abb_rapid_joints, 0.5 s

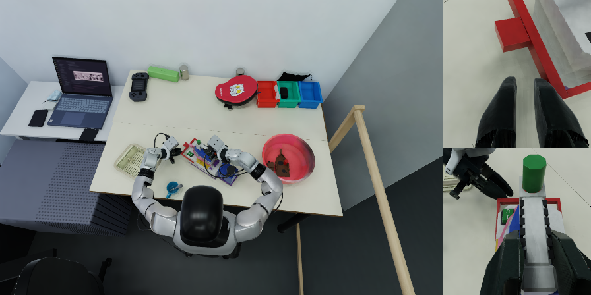R joints -65 -43 45 -7 75 48 3, 342 33 174, 43 75 -50, 87 -50 -1, 20. L joints -40 50 -27 27 -25 27 -54, 382 173 59, 50 -59 -63, -76 -66 2, 11. Camera -127 -45 1083, 47 1 -88, 6 -100 2
T_ROB_R: MoveAbsJ [-64.9,-43.2,45.1,-7.0,74.9,48.4,3.4], vmax, fine, tool0;
T_ROB_R: g_MoveTo 20.1;
T_ROB_L: MoveAbsJ [-40.0,49.8,-26.5,27.0,-24.7,26.6,-54.1], vmax, fine, tool0;
T_ROB_L: g_MoveTo 11.4;

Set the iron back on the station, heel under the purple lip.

T_ROB_R: MoveAbsJ [-65.0,-43.2,44.9,-7.4,74.4,47.9,3.2], vmax, fine, tool0;
T_ROB_R: g_MoveTo 7.8;
T_ROB_L: MoveAbsJ [-40.5,49.8,-27.0,27.6,-24.1,26.7,-54.1], vmax, fine, tool0;
